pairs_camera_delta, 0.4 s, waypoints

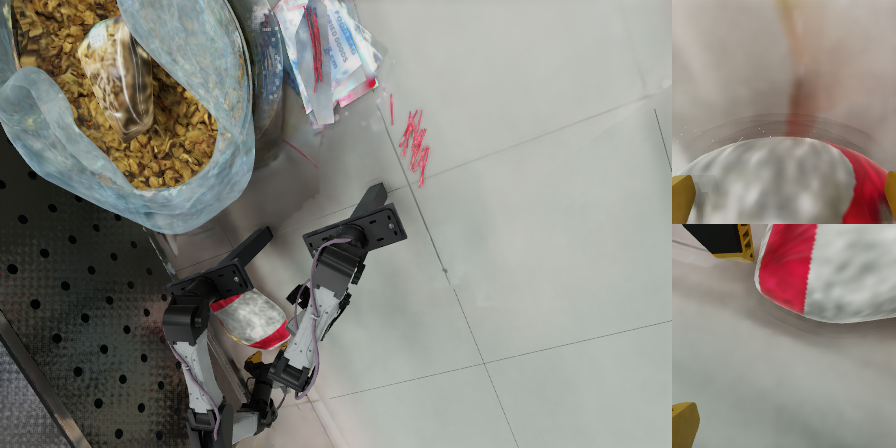R -89 260 1405, -42 32 85, -71 -70 -8, 94. L -204 408 1542, 10 -59 80, -88 32 35, 94. Camera 1303, -23 32 -92

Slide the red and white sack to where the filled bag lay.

R: position x=+0 y=+0 z=+0 rotation rx=+0.0 ry=+0.1 rz=-0.3 grip=-1 | L: position x=+0 y=-41 z=+29 rotation rx=+6.0 ry=-2.7 rz=-2.8 grip=+1
